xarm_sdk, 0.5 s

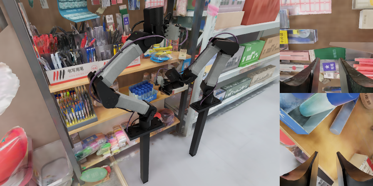R 225 -34 48, 76 31 -57, 64 -51 57, 27. L 169 109 500, 83 -55 7, 10 2 -99, 28. Camera -519 521 604, 76 -39 -53, -46 -89 -1
right.set_servo_cartesian([225.2, -34.2, 47.8, 134.8, -36.3, 82.0])
right.set_gripper_position(263)
left.set_servo_cartesian([168.6, 109.4, 500.5, -85.8, 4.0, -123.3])
left.set_gripper_position(275)

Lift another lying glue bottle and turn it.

right.set_servo_cartesian([260.0, -24.0, 56.8, 204.7, -65.5, -0.2])
right.set_gripper_position(259)
left.set_gripper_position(267)
